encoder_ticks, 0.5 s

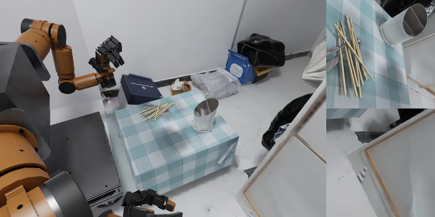R joints 82 -89 58 69 -123 -124 -41, 340 -540 171, 92 1 -40, -15 94 -31, 25, tips -95 -80 143, -86 -100 144, -63 -119 143, -37 -90 43, -19 -109 35. L joints -82 -100 -108 108 -142 -78 -60, 340 167 305, 29 -82 -50, 58 -27 77, 31, tips -96 79 144, -91 108 146, -67 125 146, -37 91 43, -19 109 35. Camera 223 -673 794, 30 65 -70, 91 -42 0
2979,1036,2703,2836,652,639,1586,25,-95,-80,143,-86,-100,144,-63,-119,143,-37,-90,43,-19,-109,35,1120,907,815,3272,435,1159,1364,31,-96,79,144,-91,108,146,-67,125,146,-37,91,43,-19,109,35

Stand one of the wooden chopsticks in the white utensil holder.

2974,996,2721,2861,603,718,1541,24,-95,-79,144,-85,-100,144,-62,-118,143,-37,-91,42,-19,-109,35,1120,907,815,3272,435,1159,1364,30,-95,79,144,-91,108,146,-67,125,146,-37,91,42,-19,109,35
